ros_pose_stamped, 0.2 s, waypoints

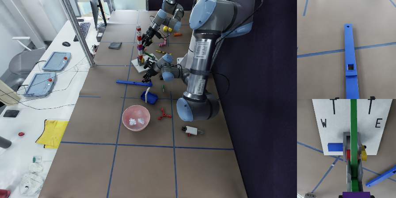R 469 -31 212, 56 33 -76, -51 86 0, 43. L 447 241 75, 62 -6 -79, -11 -99 -2, 48. Camera 360 1117 1016, 3 -58 -82, -100 -4 -2
right_pose: {position: {x: 0.4686, y: -0.0306, z: 0.2121}, orientation: {x: -0.247, y: 0.906, z: 0.091, w: 0.331}}
right_gripper: {position: 0.0427}
left_pose: {position: {x: 0.4467, y: 0.2414, z: 0.0753}, orientation: {x: 0.943, y: -0.057, z: 0.327, w: 0.011}}
left_gripper: {position: 0.0475}

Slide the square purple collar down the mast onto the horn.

right_pose: {position: {x: 0.4686, y: -0.0306, z: 0.2049}, orientation: {x: -0.247, y: 0.906, z: 0.091, w: 0.331}}
right_gripper: {position: 0.0031}
left_pose: {position: {x: 0.4466, y: 0.2411, z: 0.0753}, orientation: {x: 0.943, y: -0.058, z: 0.326, w: 0.011}}
left_gripper: {position: 0.0478}
